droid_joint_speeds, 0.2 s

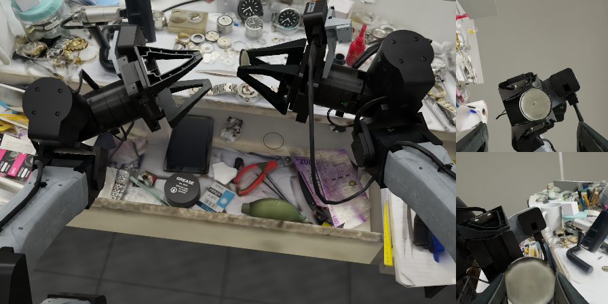R joints 17 82 57 34 -64 17, 312 27 356, 13 99 7, 98 -12 -15, 35. L joints 4 68 34 60 64 -106, 299 100 343, 45 -87 20, -21 11 97, 65. Camera -121 0 779, 56 7 -82, 14 -99 1

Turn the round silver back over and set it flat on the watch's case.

[0.00, 0.02, 0.55, -1.69, 0.29, -0.93, 0.69, 0.17, -0.47, 0.13, -1.64, 0.18, 1.78, 0.22]
